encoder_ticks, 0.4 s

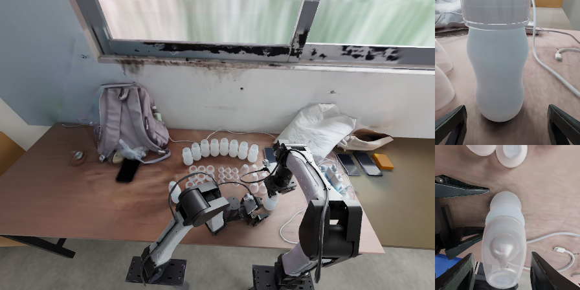R joints 3 93 78 -78 0 -17, 270 -217 132, -6 0 -100, 34 -94 -2, 53. L joints -52 132 41 80 18 2, 257 -184 26, 34 -93 -17, -94 -35 2, 74. Camera -87 -3 799, 67 4 -74, 6 -100 0
2077,3106,2931,1157,2046,1854,53,1453,3551,2517,2961,2247,2068,74

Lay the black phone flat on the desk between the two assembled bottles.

2073,3085,2992,1121,2044,1854,54,1496,3274,2374,2757,2224,2097,98
